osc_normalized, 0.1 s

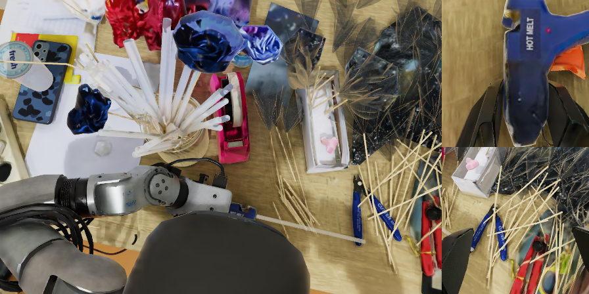R 179 -333 185, 67 45 -58, 54 -84 -3, 82. L 144 40 19, -3 -59 -80, -100 3 1, 32. Camera 108 21 708, 21 5 -98, 23 -97 0

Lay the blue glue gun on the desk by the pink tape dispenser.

[0.000, 0.000, 0.000, 0.000, 0.000, 0.000, -1.00, 0.000, 0.000, 0.000, 0.004, -0.003, 0.007, -0.23]
